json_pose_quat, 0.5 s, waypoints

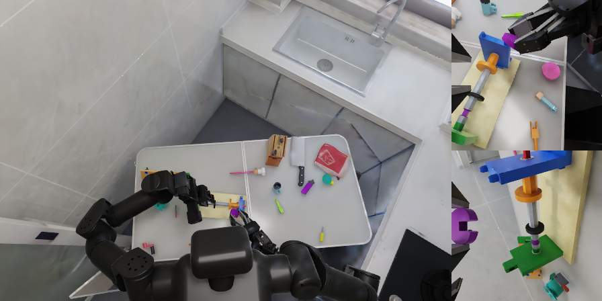R 211 -72 192, 77 52 -37, -38 84 38, 40. L 269 41 255, -16 -41 -90, -19 91 -37, 26. Camera 76 -20 1373, 35 -2 -93, -8 -100 0
{"right": {"position": [0.211, -0.072, 0.192], "rotation": [0.492, -0.070, 0.824, 0.273], "gripper": 0.040}, "left": {"position": [0.269, 0.041, 0.255], "rotation": [0.097, 0.079, -0.972, 0.201], "gripper": 0.026}}

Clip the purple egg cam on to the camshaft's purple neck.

{"right": {"position": [0.224, -0.033, 0.207], "rotation": [0.528, -0.152, 0.762, 0.343], "gripper": 0.029}, "left": {"position": [0.264, 0.034, 0.271], "rotation": [0.093, -0.044, -0.970, 0.219]}}
